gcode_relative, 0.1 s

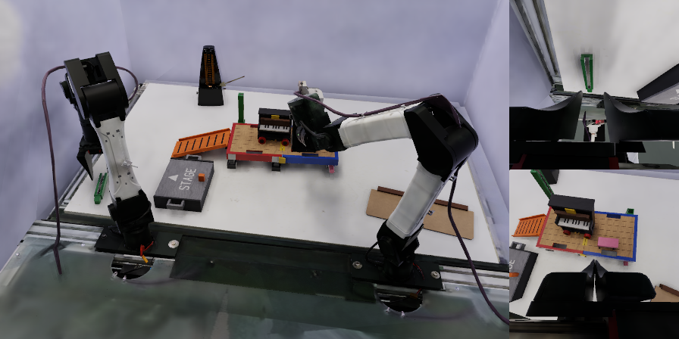R 300 -59 136, 86 21 -46, 21 -98 -4, 0. L 186 473 57, -8 -4 -100, 24 -97 2, 44. Camera -714 -79 863, 77 11 -63, 14 -99 0

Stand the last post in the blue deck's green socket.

T1 G91 G1 X0.0 Y0.4 Z-0.1 A-0.3 B0.1 C0.1 S0.0
T2 G91 G1 X-0.6 Y1.0 Z-2.6 A-0.2 B1.6 C0.0 S44.0
